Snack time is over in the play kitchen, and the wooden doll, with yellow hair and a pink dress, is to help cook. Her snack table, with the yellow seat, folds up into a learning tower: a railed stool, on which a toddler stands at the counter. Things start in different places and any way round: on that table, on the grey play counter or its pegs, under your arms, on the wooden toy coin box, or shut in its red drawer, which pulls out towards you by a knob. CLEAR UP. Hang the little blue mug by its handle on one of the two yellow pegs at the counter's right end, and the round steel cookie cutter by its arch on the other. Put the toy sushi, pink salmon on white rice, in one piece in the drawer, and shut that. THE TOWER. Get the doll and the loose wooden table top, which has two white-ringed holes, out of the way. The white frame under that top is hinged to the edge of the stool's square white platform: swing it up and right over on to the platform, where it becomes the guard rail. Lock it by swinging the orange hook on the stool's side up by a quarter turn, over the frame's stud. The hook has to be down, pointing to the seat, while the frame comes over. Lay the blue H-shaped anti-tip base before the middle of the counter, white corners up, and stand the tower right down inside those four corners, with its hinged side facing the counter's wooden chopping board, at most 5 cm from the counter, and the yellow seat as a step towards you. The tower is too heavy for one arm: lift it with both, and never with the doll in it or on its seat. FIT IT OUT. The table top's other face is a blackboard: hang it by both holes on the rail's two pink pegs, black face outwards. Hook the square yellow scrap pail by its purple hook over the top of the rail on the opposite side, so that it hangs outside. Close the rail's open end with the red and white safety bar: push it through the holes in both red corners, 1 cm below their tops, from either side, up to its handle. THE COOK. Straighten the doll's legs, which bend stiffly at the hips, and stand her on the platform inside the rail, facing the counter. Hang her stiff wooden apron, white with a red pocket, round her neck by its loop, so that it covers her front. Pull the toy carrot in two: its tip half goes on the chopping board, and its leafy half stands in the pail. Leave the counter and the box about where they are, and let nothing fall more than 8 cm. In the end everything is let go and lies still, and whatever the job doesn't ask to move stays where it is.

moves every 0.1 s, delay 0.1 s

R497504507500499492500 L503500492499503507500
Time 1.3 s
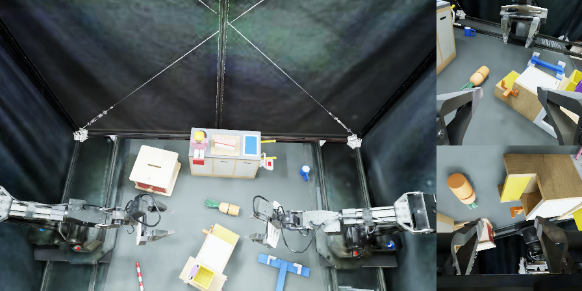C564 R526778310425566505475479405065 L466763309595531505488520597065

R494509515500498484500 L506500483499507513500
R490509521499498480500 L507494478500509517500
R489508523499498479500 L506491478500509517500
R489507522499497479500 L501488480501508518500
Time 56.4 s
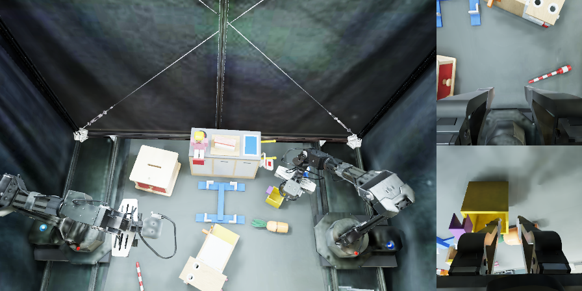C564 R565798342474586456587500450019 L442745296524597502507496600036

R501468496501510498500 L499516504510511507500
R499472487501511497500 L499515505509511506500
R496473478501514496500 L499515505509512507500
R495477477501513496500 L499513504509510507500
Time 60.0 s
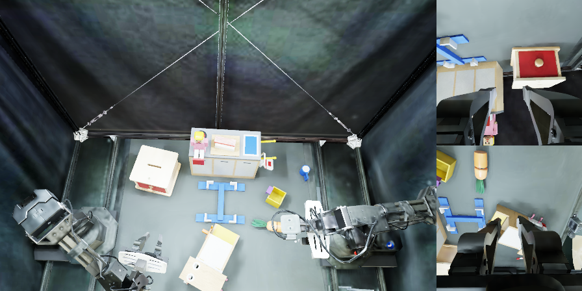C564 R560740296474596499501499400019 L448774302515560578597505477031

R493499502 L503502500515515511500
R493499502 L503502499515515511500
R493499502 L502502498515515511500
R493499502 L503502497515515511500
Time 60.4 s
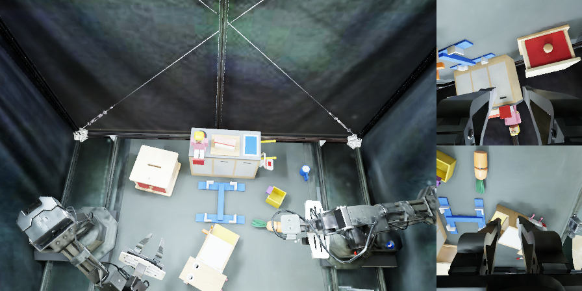C564 R560740296474596499501499400019 L450776301523550583589523461031

R492498502 L503502497516515511500
R493499502 L503502497516515512500
R493499502 L502501496516514511500
R493499502 L502501495516514511500
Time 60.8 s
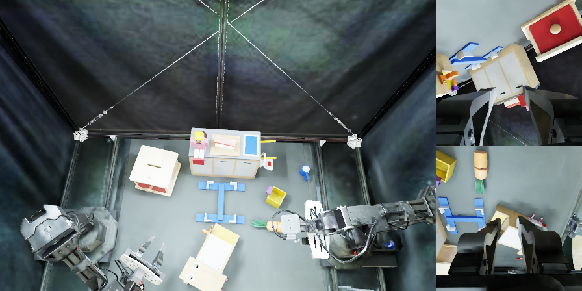C564 R560740296474596499501499400019 L452777299533540585577541451031

R493499502 L502501494516514511500
R493499502 L503501494517514510500
R493498503 L502501494517514510500
R493499502 L502501493517514510500
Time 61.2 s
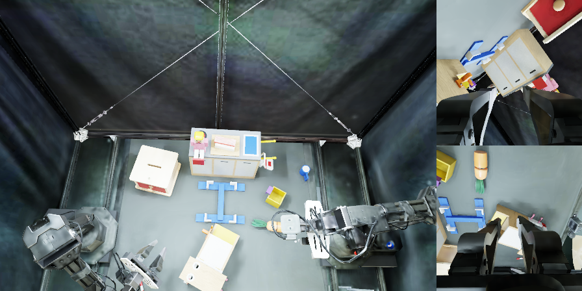C564 R560740296474596499501499400019 L453778296544530585561559447031

R493498503 L502501493518513510500
R493499502 L503502492519513510500
R493499502 L504501491519513510500
R493499502 L505501492519513510500
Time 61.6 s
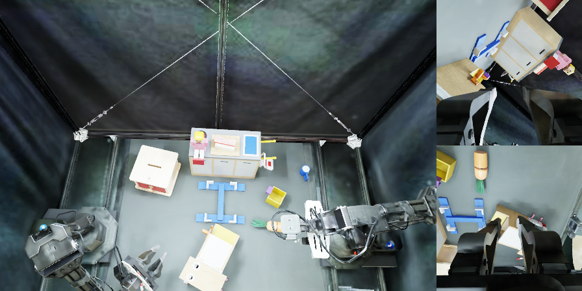C564 R560740296474596499501499400019 L455780292553522582546573450031

R493498502 L507502492518513510500
R493499502 L509501492519513509500
R493499502 L511502492519513509500
R493499502 L512502491519513510500
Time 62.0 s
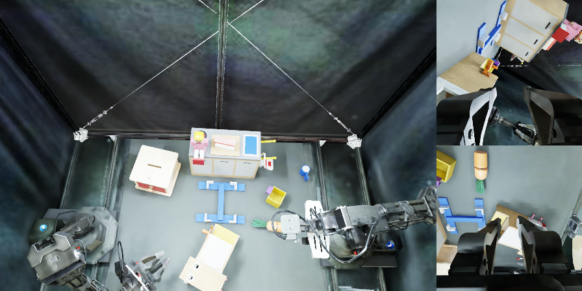C564 R560740296474596499501499400019 L458781288564513576529587460031

R493499502 L514502491519512510500
R493499502 L515503491519512510500
R494499502 L514504493518511508500
R494498502 L512504495516510507500
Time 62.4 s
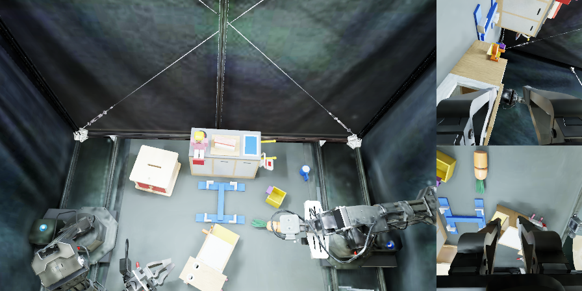C564 R560740296474597499501499400019 L464783282575507566513596476031

R495499502 L509503499514507506500
R496499502 L508501502511504504500
R496499502 L508500505508503503500
R496499502 L508499507507502503500
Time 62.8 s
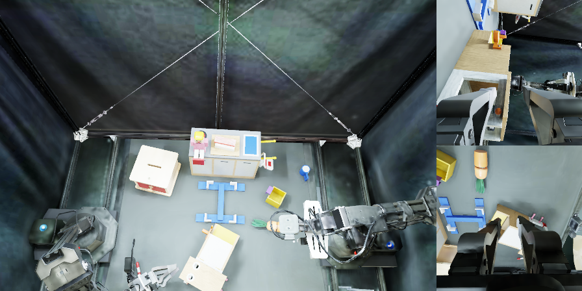C564 R559740296474597499500500400019 L468785278582504557503599489031

R497499501 L508499508507501502500
R497499502 L507499508507501502500
R497499501 L507499508507501502500
R497499502 L504499507506501502500
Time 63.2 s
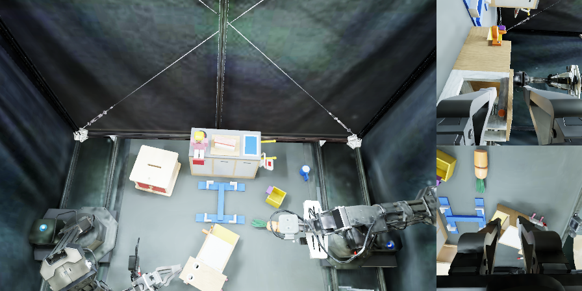C564 R559740296474597500500500400019 L471785278583503555501600494031

R497499502 L501498508504500501500
R497499502 L499497508503499500500
R497499502 L499497507503499500500
R497499501 L499497508503499500500
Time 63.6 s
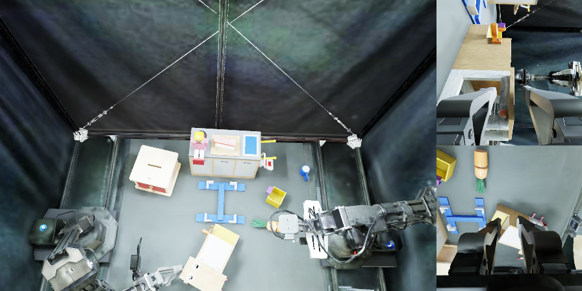C564 R559740296474597500500500400019 L472786278584503554499600496031

R497500501 L499497508503499500500
R498500501 L499497508503498500500
R498499501 L499497509503498500500
R498500501 L498497509503498500500
R498499501 L498497509503498500500
R498499501 L498496508503499500500
R497500501 L498496509
R498500500 L499496508
R498499501 L499496508
R498499501 L504496511
R498500501 L509495514
R498499501 L511496516502498500500
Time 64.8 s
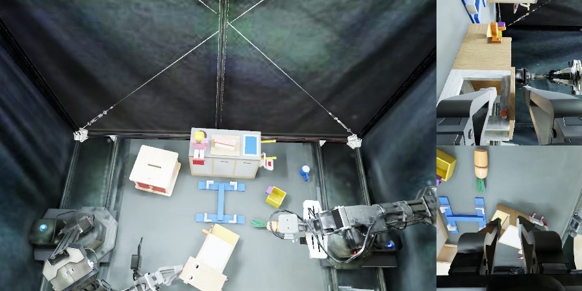C564 R559740296474596500500500400019 L474786279585502553499600497031

R498499500 L506496514502498500500
R498500501 L505496510
R498499501 L505495509
R498499502 L507495510
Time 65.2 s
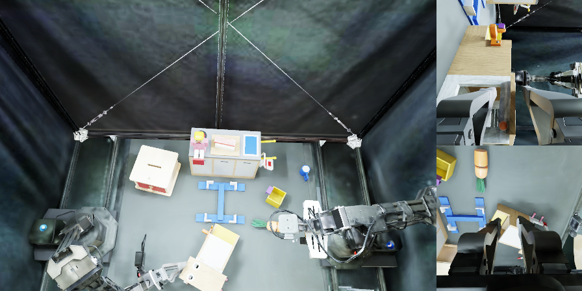C564 R559740296474596500500500400019 L476786281584502554499600497031

R498500501 L507496511
L507495511
R498500501 L506495509
R498499501 L503495507
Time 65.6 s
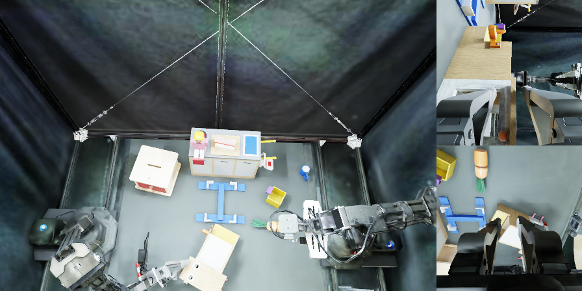C564 R559740296474596500500500400019 L478786283584502554499600497031

R498499501 L502495506
R498499501 L501496505
L501495505
L500496506
L500495506
L500496505
L501495505
L500496506
L500495506
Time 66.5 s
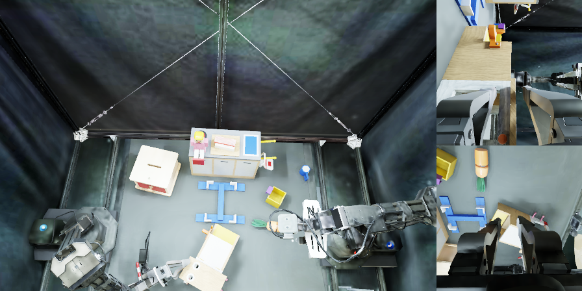C564 R558740296474596500500500400019 L479786283584502554499600497031

L500495506
L500496506
L500495506
L500495505
L500496504
L500497503
L499497503
L499496503
L500497502501499500470
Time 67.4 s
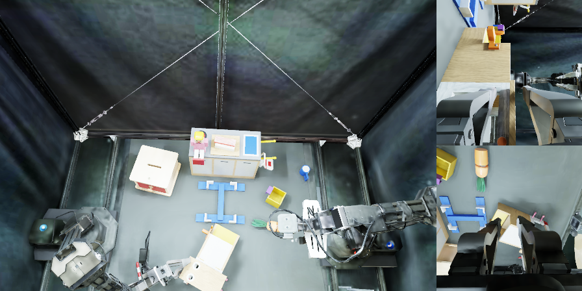C564 R558740296474596500499500400019 L479786284584502554499600498031

L499497503501499500470
L499497503501499500483
L500500502500500500495
L500500502
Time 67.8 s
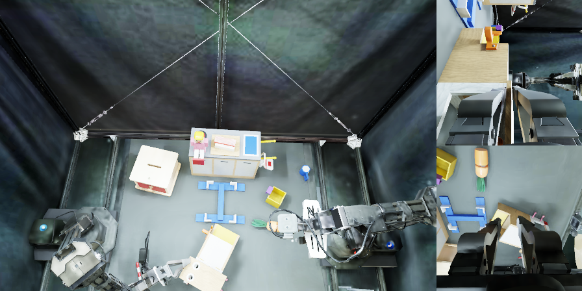C564 R558740296474596500499500400019 L479785284584501554500600499006

L500500502
L499500502
L499500502
L500500502
L499500503
L499500502
L500500502
L500500502
L500500502
L499500502
L499500502
L500500502
L499500502
L499500502
L500487502
L499474503
L492468511500493500496
L484470519500487500496
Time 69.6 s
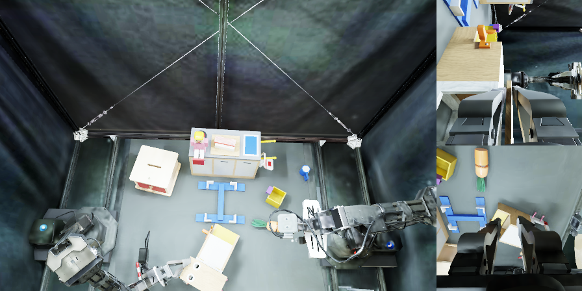C564 R558740296474596500499500400019 L479781284583502555499600499006

L476480527500482500496
L472487529500479499496
L469491529500478499496
L470492528500478499496
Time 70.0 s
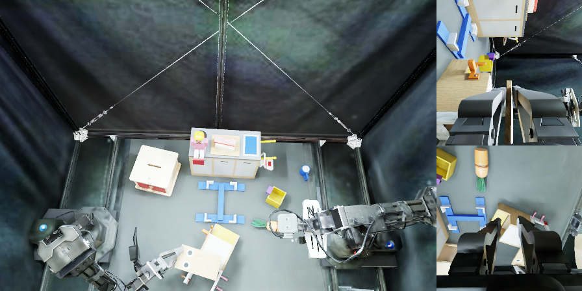C564 R558740296474596500499500400019 L472775294569502572498600499006

L470492529499477499496
L470492529499477499496
L470491530500477499496
L470492531500476499496
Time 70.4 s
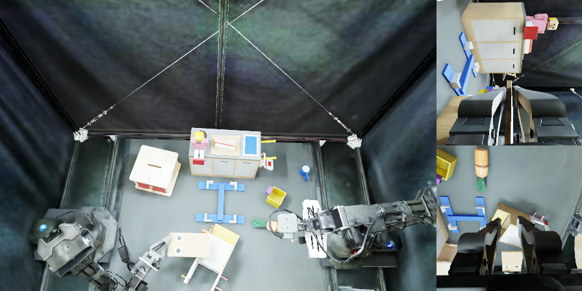C564 R558740296474596500499500400019 L461773303548501588499600499006

L471492531500476499496
L471493531499476499496
L470493531499476498496
L470493530500476498496
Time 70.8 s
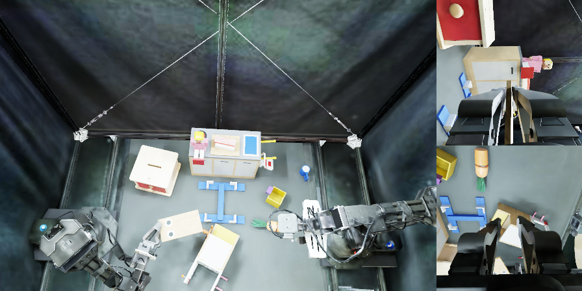C564 R558740296474596500499500400019 L451772314521501598499600499006

L470493530500476499496
L470493530500477499496
L469493529500477498496
L468493530500476499496
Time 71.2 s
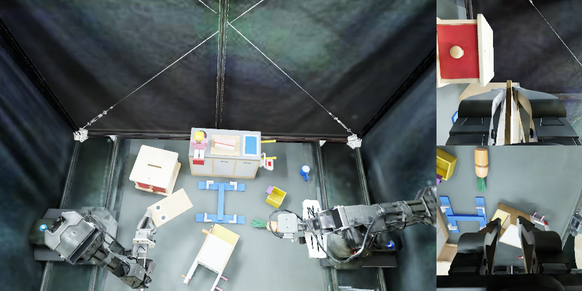C564 R558740296474596500499500400019 L442770323497501600499600499006

L468493530501476499496
L467493531501476500496
L467494530501476500496
L467493529501477500496
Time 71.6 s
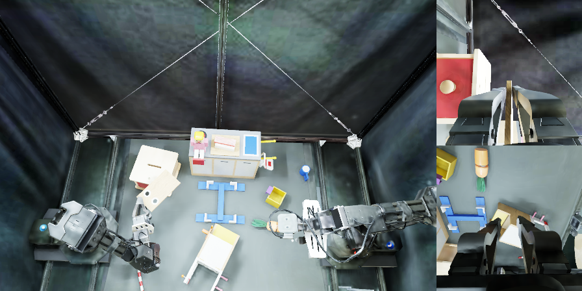C564 R558740296474596500499500400019 L432769333469501595501600499006

L467493529501477500496
L467493528501477500496
L477495519501484500496
L480498516501486500496
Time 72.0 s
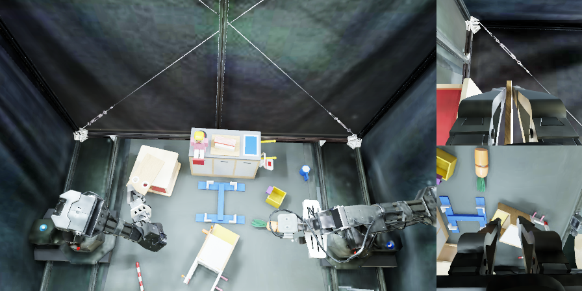C564 R558740296474596500499500400019 L421767344442501581502600499006

L481499514500487500496
L480499515501486501496
L486499511501490501496
L492504505501495501496
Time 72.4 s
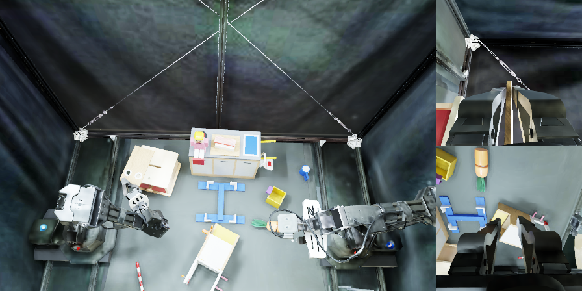C564 R558740296474596500499500400019 L414767349430501572501600500006

L497508502
L499510501
L498509501500498500496
L497509501
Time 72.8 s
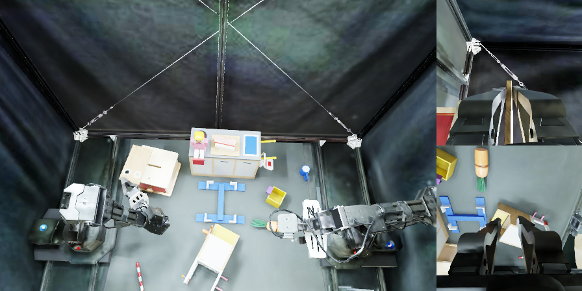C564 R558740296474596500499500400019 L414769350429501570501600500006

L497509501
L498509501
L498506501
L498503500
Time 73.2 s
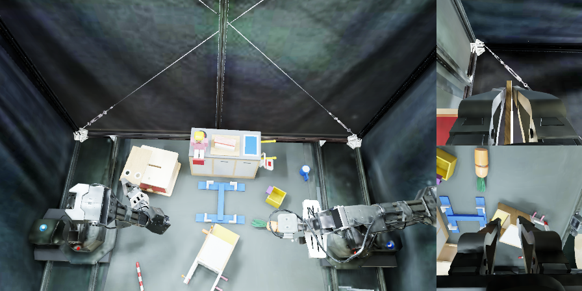C564 R558740296474596500499500400019 L413772351428502569502600499006

L498501500
hold
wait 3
L498500500
hold
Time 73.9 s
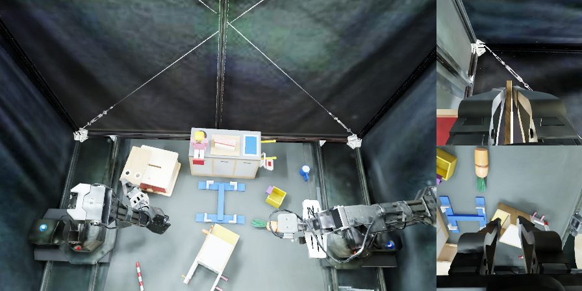C564 R558740296474596500499500400019 L413773351428501569502600500006

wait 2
L499506500
L498513500
L498516500
L498515500498499500496
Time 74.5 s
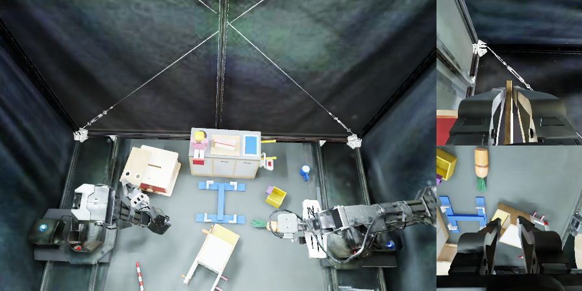C564 R558740296474596500499500400019 L413776351427501569502600500006

L498512500
L499508500
L500507499
L500507500
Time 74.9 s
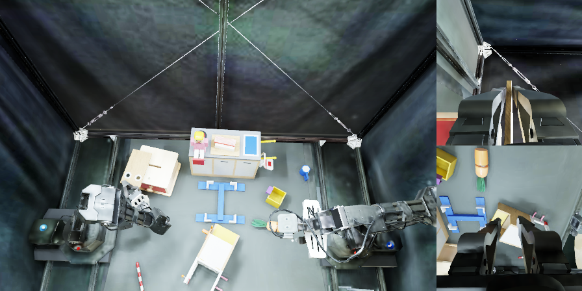C564 R558740296474596500499500400019 L412779351427502568501600499006

L500508500
L500509500
L500507500
L500505500
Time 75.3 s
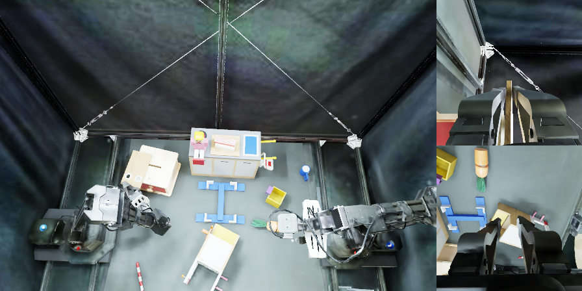C564 R558740296474596500499500400019 L412782351427502568501600499006

L500502500
hold
hold
hold
L501501499499500500518
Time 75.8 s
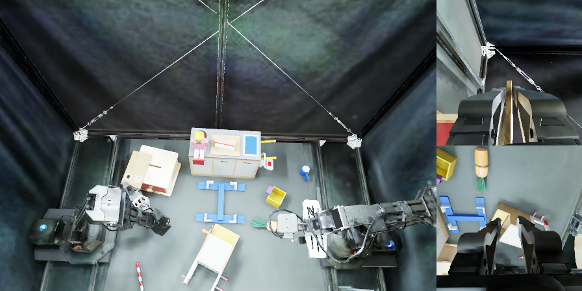C564 R558740296474596500499500400019 L412783351427502568501600499006

L501500499499500500518
L500500499499500500513
hold
hold
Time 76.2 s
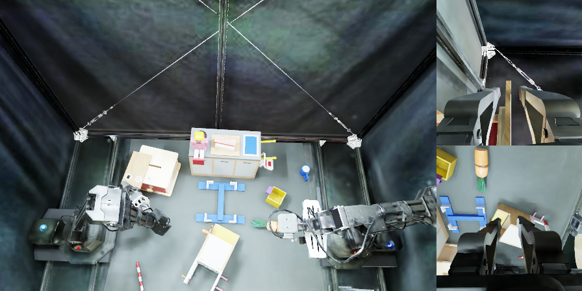C564 R558740296474596500499500400019 L412783351427502568501600499022

hold
hold
R489503489497497503521 L508500494
R478505479495494505521 L514500488
R470507472493492506511 L518499483
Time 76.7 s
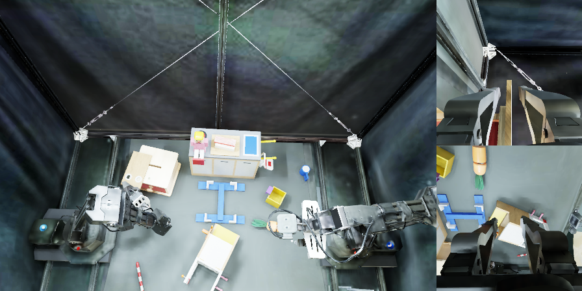C564 R556740295471596498500498400033 L413783350426503567502600498022

R478506476495493505500 L514500486
R478504475494493506500 L516500486500505501500
R476504471493493507500 L518500485499507501500
R472505467492492507500 L522500482498509501500
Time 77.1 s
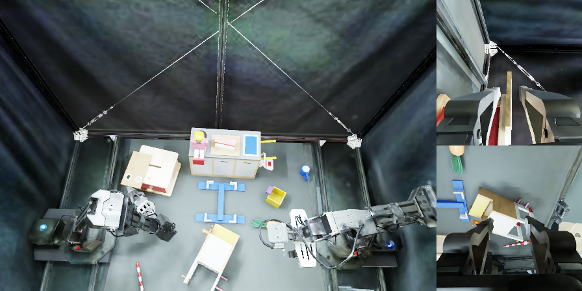C564 R547742287465593489507491401039 L418783345428503569502600498022

R480504474494493505500 L517500486499507500500
R480503473494494505500 L516500488499509500500
R477502470493494507500 L517500488498511500500
R473503465492493508500 L519500486497513500500
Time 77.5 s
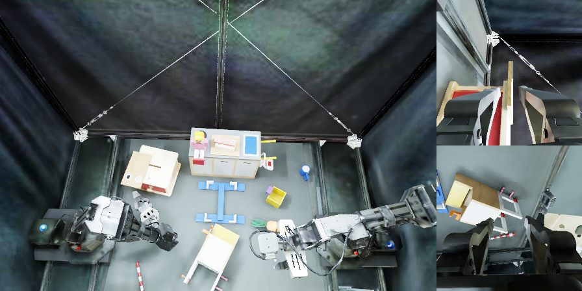C564 R539744278461589479514483402039 L424783341434505575502600496022

R480500472494494507500 L515500489498511499500
R481499472493496507500 L516499490498511498540
R478499468492496508500 L517498489497512498540
R474499463491495509500 L519498487497514498530
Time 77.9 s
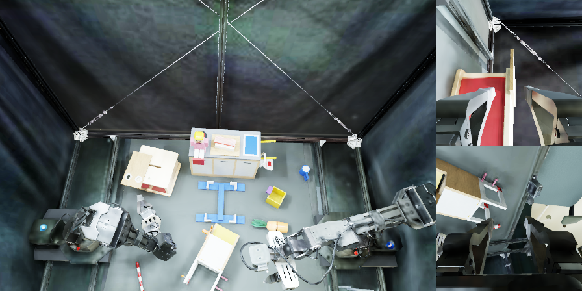C564 R531746269455584470520477405039 L429783337445507583501600493045

R481498471493496507500 L516498490497511498511
R481497471493497507500 L515499490497511498500
R479498468492497508500 L517499489497512498500
R475498463491497510500 L519498486497514498500
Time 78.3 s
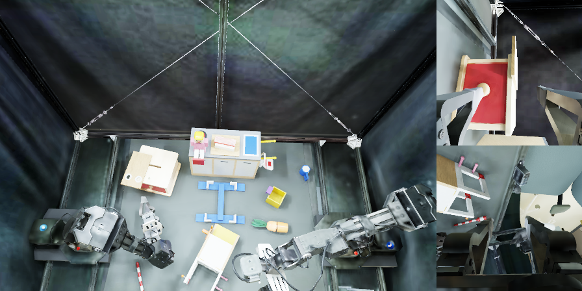C564 R524748261451579463524471407039 L433784334454510588501599489064

R482497472493498508500 L515498489498511499500
R481497471492499508500 L515498489498511499500
R479499468491500509500 L517498489497512498500
R475500464491500510500 L520498486497514498500
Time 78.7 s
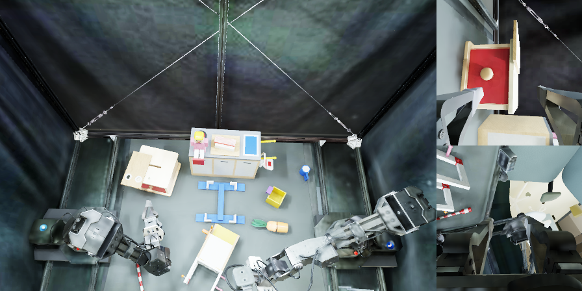C564 R517749251446571455527465411039 L438784331466513593500599487064

R482497472493500508500 L515498489498511498500
R481499473493502508500 L515498489497511498500
R477500472492504510500 L517498488497513499500
R474503467491504511500 L519498486497514499500
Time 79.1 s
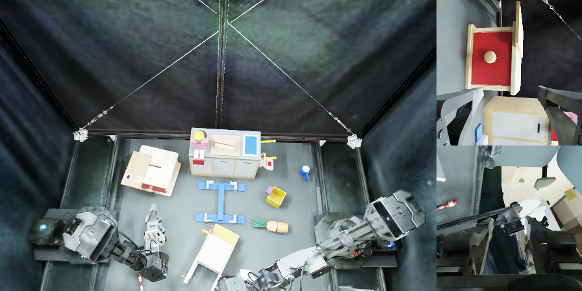C564 R508752241438561451528458413039 L444784327481517597500598483064

R482499474493503509500 L515499489498511499500
R482503478494506509500 L515498489498512499500
R478507477494509510500 L518498486497514498500
R478509476494509510500 L519498485497515498500
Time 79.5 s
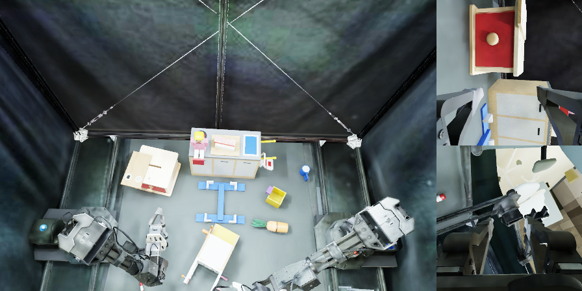C564 R500757233429551451525454415039 L450784324494520598499598480064

R479514480496511511500 L521498484497517499500
R479518485497514512500 L523498482496519499500
R486513490497513509500 L518498486497515499500
R490516495500514509500 L520498484497516498500
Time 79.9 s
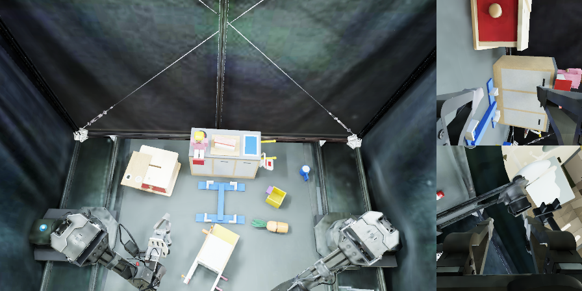C564 R492766227418541461518453414039 L457784318513525596496597476064

R490519499502516510500 L524498482496519498500
R495512498502511508500 L518498485497515499500
R499513501504511508500 L518498484497515499500
R500516507506514509500 L522498482497518499500
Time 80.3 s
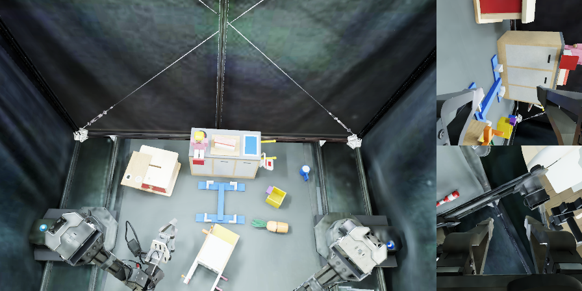C564 R489776228409535477506456411039 L464784314530529591493596472064

R505523512508517509500 L527497478496522498500
R509522513510518509500 L529498476496523498500
R514520515512517509500 L529497476496523498500
R517517517512517509500 L528498476496524498500
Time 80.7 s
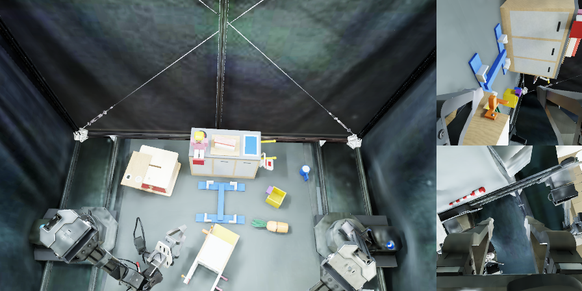C564 R490787234404528501489466407039 L474784307550533580488594469064

R521514519513516508500 L518498483497516499500
R523512518514515508500 L508498491499508499500
R526509518515514508500 L503498497
R528507518516514508500 L501498500
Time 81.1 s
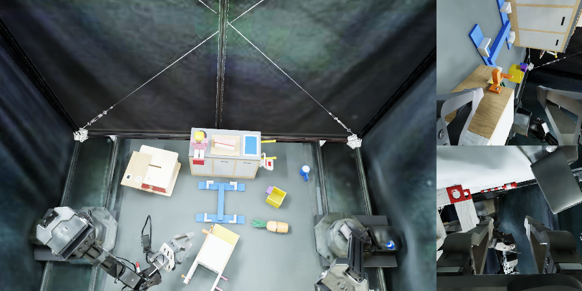C564 R497796242405518525472481406039 L480784302563535570483593469064

R527503517516513507500
R523500514514511506500 L500498500
R518497510511508505500 L500498500
R506495507506504504500 L500498500
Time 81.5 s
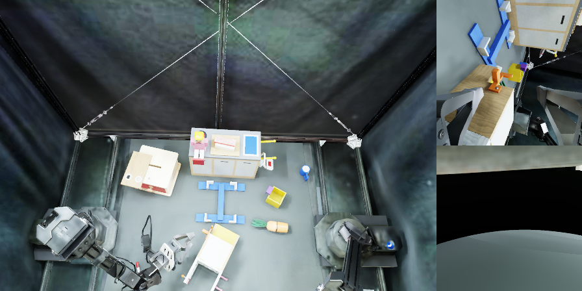C564 R505800249409505542458496410039 L480784302563534569483594469064

R496493505503501503500
R491493505 L500498500
R490492506
R491492505500501501500
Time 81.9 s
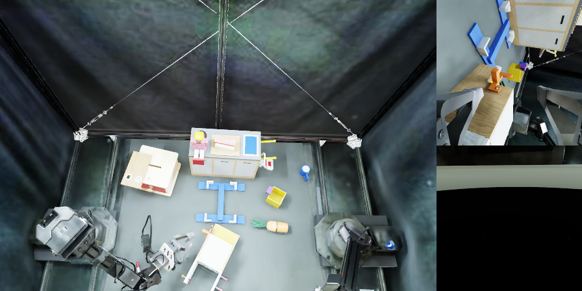C564 R505801251410501544456499410039 L480784302564534569484594469064

R492493503
R492493502501500501500
R492493503
R494491502
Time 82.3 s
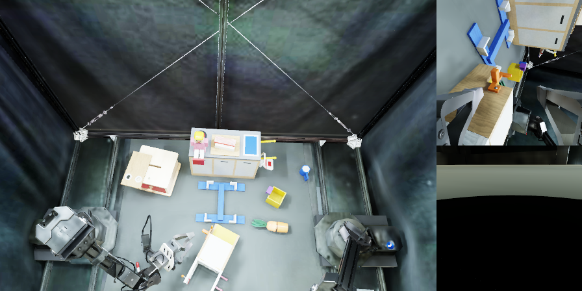C564 R502801254411501546454500411039 L480784302564534569484594469064

R496491500
R498492498
R498491497
R499492497
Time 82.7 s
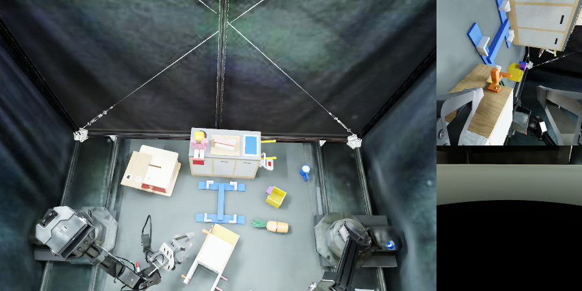C564 R501801255411500546454501411039 L480784302564534569484594469064

R499492498
R499492498
R499493498
R499492498
R499492498
R499493498
R499492498
R499492498
R499492498
R499492498
R499492498
R499493498
R500493499
R499493499
R499493498
R494492501
R490493504
R487492506
